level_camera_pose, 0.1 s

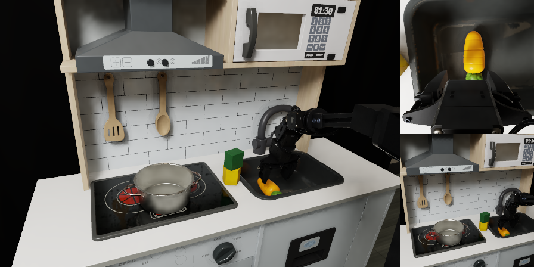R 192 339 549, -7 96 27, 96 -1 29, 54. Camera 419, 2 40 92, 100 -4 0
R548585387493596527596499529054

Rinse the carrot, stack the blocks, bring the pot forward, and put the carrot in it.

R549587389492596526596500529055
